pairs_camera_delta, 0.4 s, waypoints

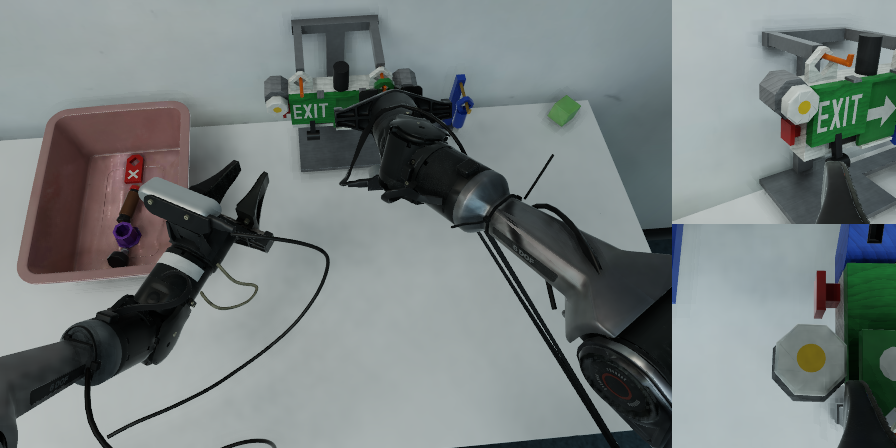R 67 -173 655, -5 -51 86, -99 10 1, 27. L -113 -60 608, 43 -79 43, 90 38 -19, 36. Camera 703, 0 -45 -89

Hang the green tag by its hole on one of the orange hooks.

R: position x=+0 y=+1 z=-2 grip=+11 | L: position x=+0 y=+0 z=+0 rotation rx=+0.1 ry=+0.0 rz=-0.1 grip=+1
